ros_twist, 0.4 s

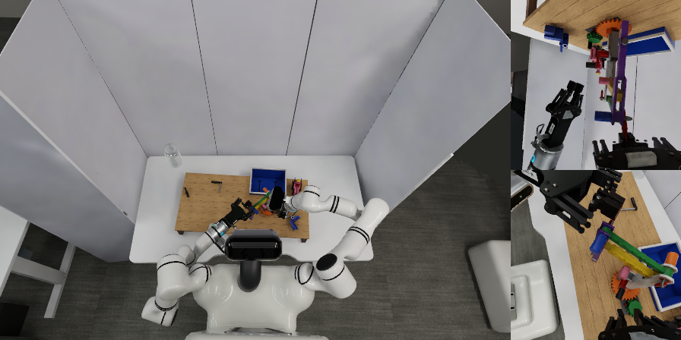R 332 -123 252, 22 23 -95, 95 -27 16, 20. L 332 15 322, 69 -72 -3, 72 69 -11, 6. Camera -162 13 1510, 48 -2 -87, -1 -100 2

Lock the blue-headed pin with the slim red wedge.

right_twist: {linear: {x: 0.000, y: 0.000, z: 0.000}, angular: {x: 0.00, y: 0.00, z: 0.00}}
right_gripper: {position: 0.020}
left_twist: {linear: {x: 0.000, y: 0.001, z: -0.010}, angular: {x: 0.00, y: -0.01, z: 0.00}}
left_gripper: {position: 0.000}
